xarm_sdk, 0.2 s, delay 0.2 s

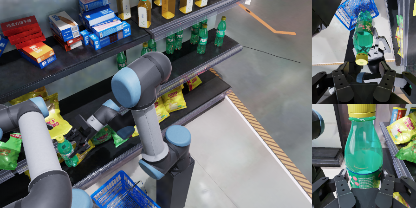R 275 173 786, -6 92 -38, 100 7 0, 55. L 289 206 932, -22 -56 -80, 93 -36 0, 60. Camera -455 218 1801, 53 -40 -75, -60 -80 0
right.set_servo_cartesian([275.3, 172.7, 785.5, 179.5, -67.7, 94.5])
right.set_gripper_position(551)
left.set_servo_cartesian([289.2, 206.2, 931.9, -179.6, 36.9, 69.0])
left.set_gripper_position(598)

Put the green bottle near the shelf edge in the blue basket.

right.set_servo_cartesian([275.5, 172.8, 785.3, 179.6, -67.7, 94.4])
right.set_gripper_position(150)
left.set_servo_cartesian([277.6, 189.1, 904.8, -179.6, 36.9, 69.0])
left.set_gripper_position(600)
